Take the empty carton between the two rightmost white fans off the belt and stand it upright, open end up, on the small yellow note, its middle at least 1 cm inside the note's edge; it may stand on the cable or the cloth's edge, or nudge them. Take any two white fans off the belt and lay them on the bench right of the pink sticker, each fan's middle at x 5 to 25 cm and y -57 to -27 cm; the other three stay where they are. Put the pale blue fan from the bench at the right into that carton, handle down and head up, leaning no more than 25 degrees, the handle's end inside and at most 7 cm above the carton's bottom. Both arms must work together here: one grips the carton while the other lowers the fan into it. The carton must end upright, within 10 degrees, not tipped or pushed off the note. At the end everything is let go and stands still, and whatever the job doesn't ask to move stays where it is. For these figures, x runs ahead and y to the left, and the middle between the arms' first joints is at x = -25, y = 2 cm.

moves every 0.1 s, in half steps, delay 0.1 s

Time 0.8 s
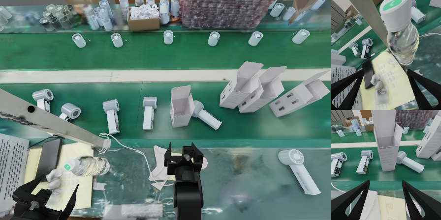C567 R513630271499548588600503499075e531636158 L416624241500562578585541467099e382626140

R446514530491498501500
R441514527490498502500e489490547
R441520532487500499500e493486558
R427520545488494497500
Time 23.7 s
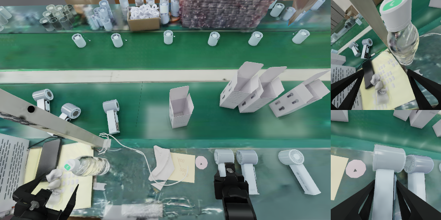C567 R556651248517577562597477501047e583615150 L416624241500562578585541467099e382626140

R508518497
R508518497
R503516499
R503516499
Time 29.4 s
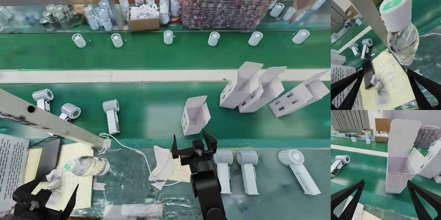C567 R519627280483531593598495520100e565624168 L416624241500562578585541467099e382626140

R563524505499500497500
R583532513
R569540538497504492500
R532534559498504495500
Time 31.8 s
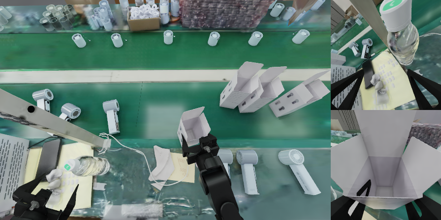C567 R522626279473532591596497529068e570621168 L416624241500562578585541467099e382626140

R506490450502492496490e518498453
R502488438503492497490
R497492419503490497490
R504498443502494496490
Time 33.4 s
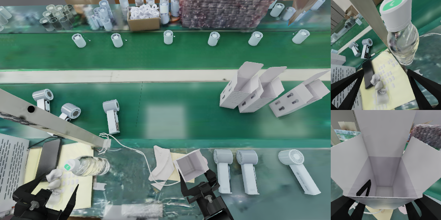C567 R518630253461529588591497541068e577620145 L416624241500562578585541467099e382626140

R505520489
R508516492
R508510492
R508510492
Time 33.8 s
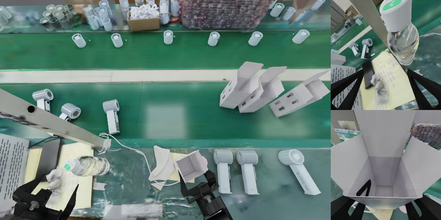C567 R518632253461529587591497542068e577620144 L416624241500562578585541467099e382626140

R508508492
R508508492
R508508492
R508508492
R508508492
R507506494
R503502497
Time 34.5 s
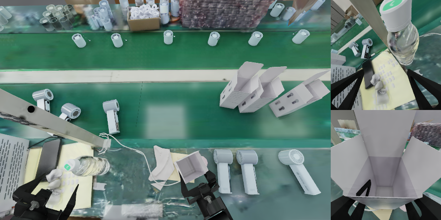C567 R518633252461530587591496542068e577619144 L416624241500562578585541467099e382626140

hold
hold
hold
R501500498501500498528
R501500498500500500528
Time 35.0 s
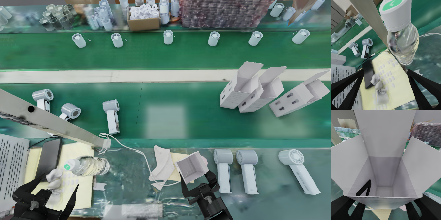C567 R519633252461530587591495542069e578619144 L416624241500562578585541467099e382626140

R501500498498500499524
R500500500500500500506
hold
hold
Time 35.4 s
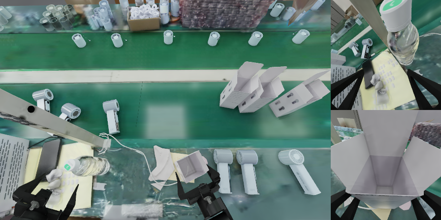C567 R519633252461531587591495542095e578619143 L416624241500562578585541467099e382626140

hold
R512490477500500500505
R522482453500500500505
R534474439498500499493
R542464446500502500491
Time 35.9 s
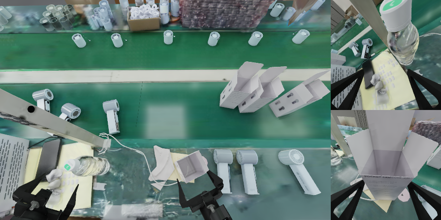C567 R521634245461533586590495543097e581616138 L416624241500562578585541467099e382626140

R542460451500502500495
R554472475494502498500 L513502490502504496500
R566482502489502495500 L527504481501510492500
R580486521488504493500 L534512471499512491500
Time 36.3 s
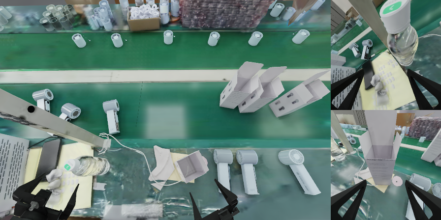C567 R529631236462536585591497542089e588608130 L417624242501561579585541467099e382626140

R581490523488506493500 L547512461500514489500
R582498526486506492500 L557512457500518485500
R582498526486506492500 L566512452501520483500
R557492524494506493500 L539508469499512491500
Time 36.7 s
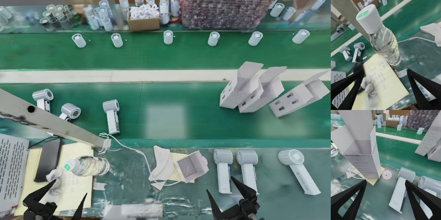C567 R542631238464548580591499541089e596599132 L424626236514560579585534459099e382625134

R556492521493506495500 L542508472498512490500
R562496522488504497500 L555506473502516486500
R590494529487506490500 L566512463501520483500
R565490527494506493500e512482512 L543512470498512488500
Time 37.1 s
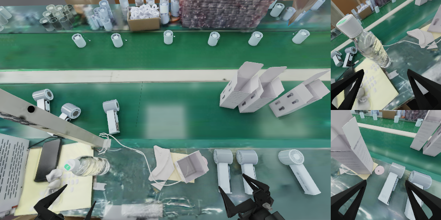C567 R553632240467556576592500540089e601593134 L433627231525557578583530452099e383625130

R558492522493506495500e509486510 L539510484498512490500
R562496522488506497500 L553508488502516486500
R582496528487508495500 L565512486501518483500
R563488525494506493500 L539518490496510490500
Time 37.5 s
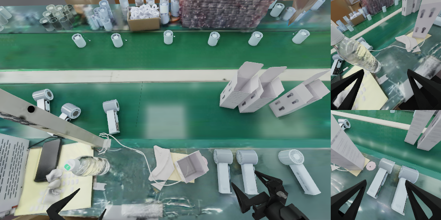C567 R566633243471565570592501538089e604587137 L444628227540552575578523442099e384625128

R560490523493506495500 L540518497498512490500
R561496519488504497500 L553516503499516487500
R586494527485508494500 L565520506498518484500
R559496518491506496500 L540508513502510490500
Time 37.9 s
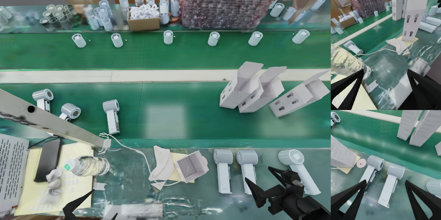C567 R578632246474572565593500536089e607582141 L453631226552549570574516434099e386626129

R553500518493506497500 L539510514499510491500
R558504516486504496500 L555512519501516487500
R585496525485506494500 L567512526503518484500
R563490520493506495500 L541510517499510491500
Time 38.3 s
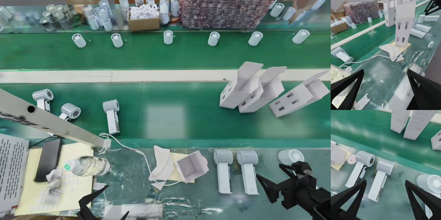C567 R588633249477578558594501535089e609578146 L462632228562543566568512428099e388628135

R559496518491508496500 L541514517498510490500
R559504514484504496500 L556510521501516487500
R582496528487508495500 L567514531502518486500
R559492518493508497500 L542508520499510491500
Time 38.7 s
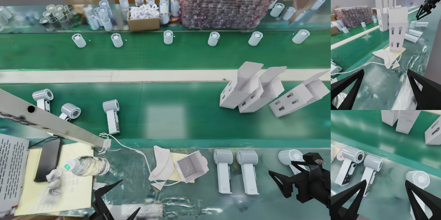C567 R599634251481584551594501534089e610575151 L472633231572537560561508421099e391630142

R557496515492508499500 L539516516497510492500
R562502513486504496500 L555512519500516485500
R576496525489510495500 L564512529502516486500
R551500519492508499500 L543510520499510491500
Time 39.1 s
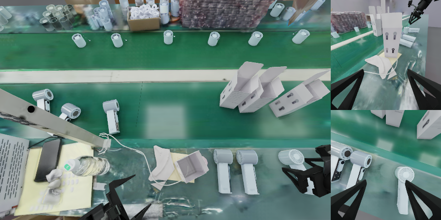C567 R612633253486589544595500532089e610573157 L481635234580530553554504416099e395632149

R536508513491506501500 L533512514498510495500
R527512513493504501500 L531510513499510493500
R522510520495504502500 L533504518500508494500
R517510516495502502500 L531504513500508494500
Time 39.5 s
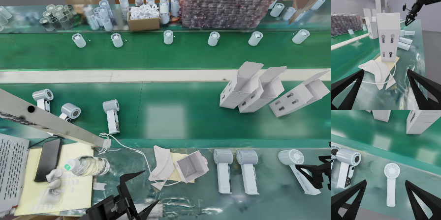C567 R621632255489591539596499529089e610572163 L487637236584526548549502413099e397632155

R510510517497502503500 L527504509500506496500
R505510513 L520504510499504497500
R501510513497502503500 L520500509502504496500
R499508513 L520500510502504496500
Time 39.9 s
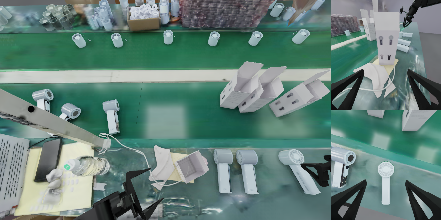C567 R626633255491593535596499527089e609572167 L491638238587523544546500411099e400632159

R497506518498500504500 L518502508501506498500
R500508515 L518502510501506498500
R493508517 L512500507
R488510512 L508500506
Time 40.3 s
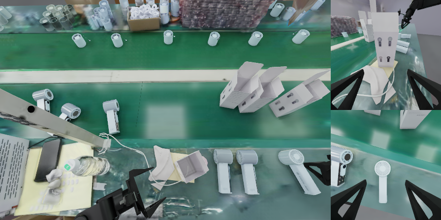C567 R629633256492594533596499527089e608572170 L493638239588521542543500410099e401632161

R484508513 L507498503
R482506512 L507498503
R481506514 L507498503
R481506514 L507498503
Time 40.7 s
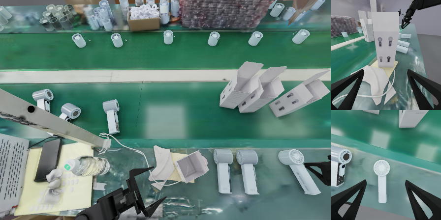C567 R630633255492594533596499526089e608572170 L494638239588521542543499410099e401632162

R481506514 L506498502
R481506514
R481506514
R485504511
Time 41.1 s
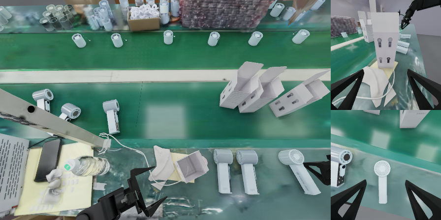C567 R629634256491594533596500527089e608572170 L494638239589521541542499409099e401632162

R494500504
hold
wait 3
R496514509500502500500 L520504510
R496532516 L539508521
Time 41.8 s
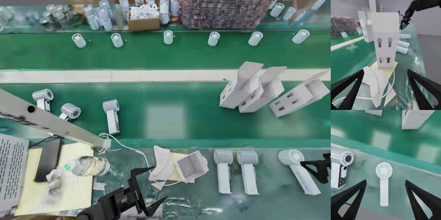C567 R627634257490594533596501527089e608573171 L494638239589521541542499409099e401632162

R487550525 L560510527
R485558524 L561514530
R490550518 L550518525
R495536511 L539516521
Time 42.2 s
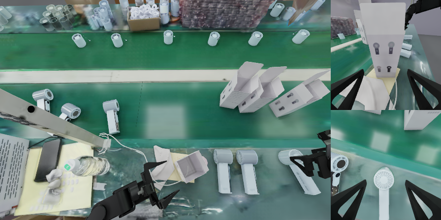C567 R625643262490593534596500527089e605576177 L506639245589520541542500409099e410633169

R501528507 L532516518
R500522506 L528512516
R495520507497504501500 L523510512
R496518505 L518508510
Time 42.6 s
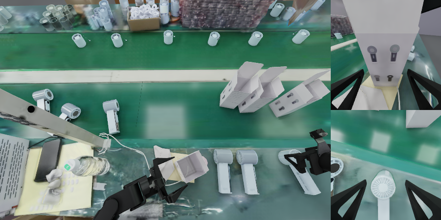C567 R625647264491594534597500526089e602577181 L513641248589520541542500409099e416632174

R496514505 L514508508e500494520
R498508504 L508504506e494494519
R499510502 L505504504
R498512504 L503506508
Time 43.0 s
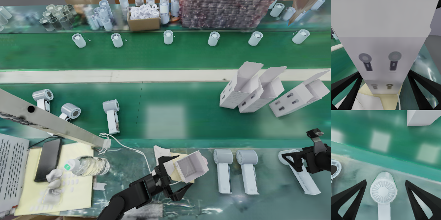C567 R625649264491594534597500525089e601578183 L517642249589520541541500409099e418631177

R495514507 L506510507
R495512507 L506506507
R497508501 L506502502498500499460
R500506500 L501498503498500499460e496496509
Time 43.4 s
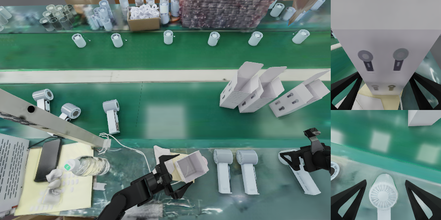C567 R624651265491594534597500525089e601578185 L517643250589521541542500409092e418631178

R501504498 L499500502500500500460e492496508
L496502500500500500460
L492504503500498500460
R497502501 L492504503498498499460
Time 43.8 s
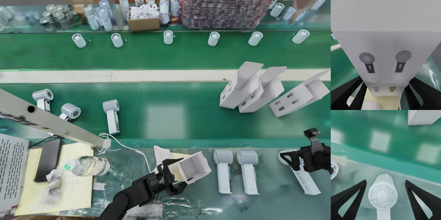C567 R625651265491594533597500525089e600578185 L519642250589520540541500409070e419630179

L493504501
L493504501
L493504501
L493504501
L490504502
L491504501
L493504501
L493504501
L491504501
L490506502
L493504501
L493504501
L493504501
L491504501
L490504502
L493504501
L493502501
L491504501
L490504502
L493502501
L493502501
L493502501
L493504501
L491504501
L493502501
R500500500500500500460 L495502502
R500500500500500500460 L495502502
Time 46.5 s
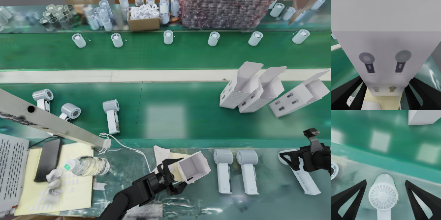C567 R624651265491594533597500525089e600578186 L519642250589520540541499409070e419630179

R500500500500500500460 L493502501
R500502500500500500460 L493502501
R500500500500500500460 L495502502
R501500498500500500460 L496502500
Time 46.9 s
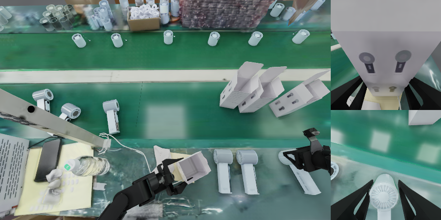C567 R624651265491594533597500525057e600578185 L519642250589520540541499409070e419630179

R496472500 L496502500
R489444500 L493502501
R479404504509496499490 L493502501
R490372498512498496490 L495502502
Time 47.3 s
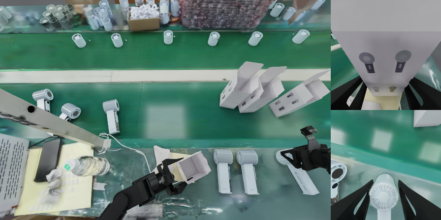C567 R619648266488595530597504525057e601579182 L519642250589520540541499409070e419630179

R474368494526496500490 L495502502
R446382495537494505490 L495502502
R423416483537490505490 L493502501
R416424484538488507490 L493502501
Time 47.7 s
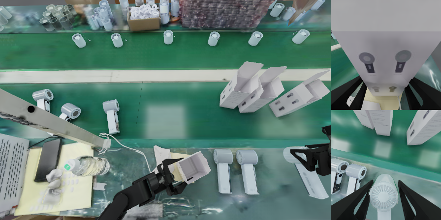C567 R612628265485587546597504524057e607578167 L519642250589520540541499409070e419630179

R416424482538490507490 L496502500
R423420483540492508490 L496502500
R417422480540490508490 L496502500
R416424482538492507490e491528444 L496502500
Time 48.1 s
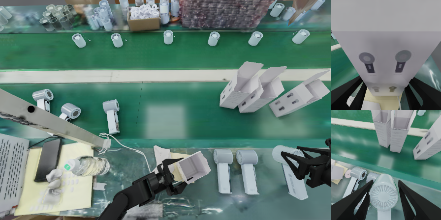C567 R596618262477571567596506528057e608581153 L519642250589520540541499409070e419630179

R411426484539492510490e482544451 L496502500
R403432488541492515490 L496502500
R403442479538492512490 L496502500
R408434481540492513490 L496504498
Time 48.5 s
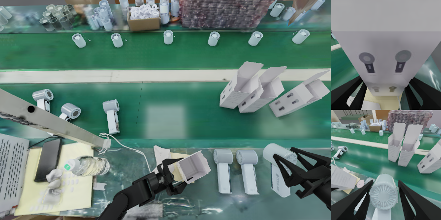C567 R581606260470549582595505531057e604588144 L519642250589520540541499409070e419630179

R406430480540492513490 L496504498
R411434480540494513490
R410434477539494514490
R410436477538494514490
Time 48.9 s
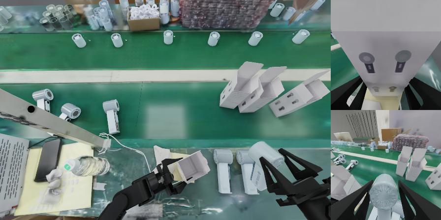C567 R567597258465525590594504535057e598598140 L519642250589520540541499409070e419630179

R410432477540494513490
R410434477540492513490
R406436476539492514490
R410432477539494514490e430562516
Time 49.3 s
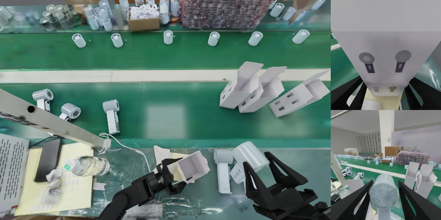C567 R549586255463495593593502538057e585612139 L518643250589520540541499409069e418630179

R408428476541492515490
R410428477541492515490
R429454483525494508490
R444478488509496504490
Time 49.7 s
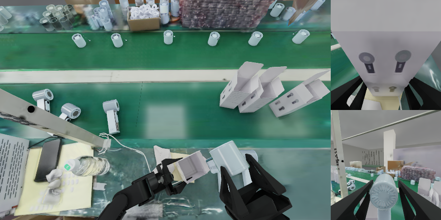C567 R533576253462469587591501541057e572623143 L518643250589520540541499409069e418630179

R446492490
R433492489
R446504488506496502490
R469516487506496502490
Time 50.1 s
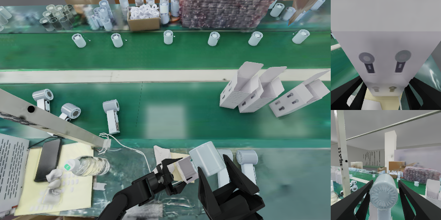C567 R522577252461468586591501541057e564627145 L518643250589520540541499409069e418630179

R492534492
R499548497
R501562498
R502568496
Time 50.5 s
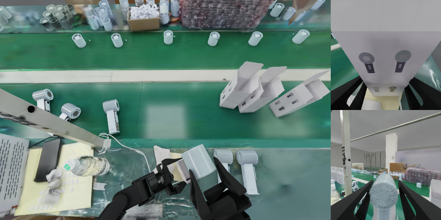C567 R519581251461465585591499542057e562628143 L518643250589520540541499409069e418630179

R502576496
R501570498
R501556498
R502532496
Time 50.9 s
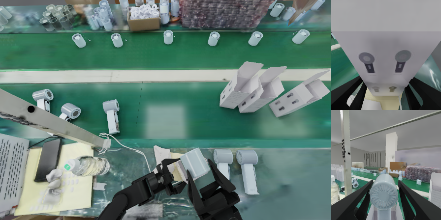C567 R519595251461465585591499542057e561628138 L518643250589520540541499409069e418630179

R500526496
R500522494
R500528496
R500528496
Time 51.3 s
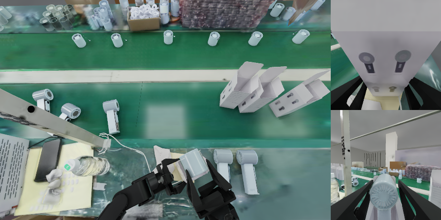C567 R519599251461465585591499542057e561628137 L518643250589520540541499409069e418630179

R500520494
R500518494
R500516494
R500518496
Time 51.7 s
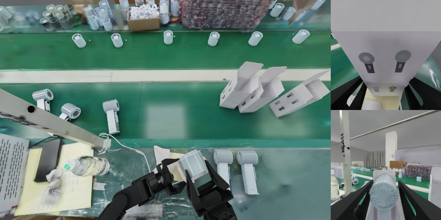C567 R520603251461466585591500542057e560628136 L518643250589520540541499409069e418630179

R500514496
R500508496
R499502493
R499500493
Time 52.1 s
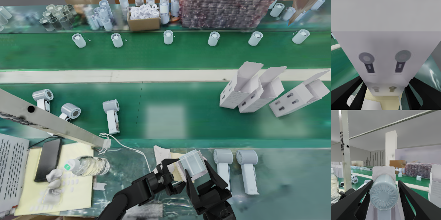C567 R520606252461466586591500542057e560628136 L518643250589520540541499409069e418630179

R499500493
R499500493
R499500493
R500498496
R499496497
R499494497
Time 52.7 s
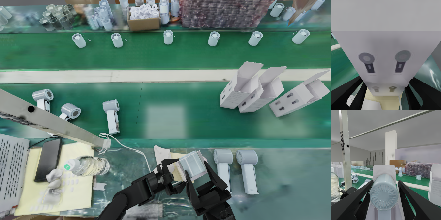C567 R520606251461467586591500542057e560628135 L518643250589520540541499409069e418630179

R499494497
R499494497
R499494497
R499494497
R499494497
R500496500
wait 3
R502502496
R503504493
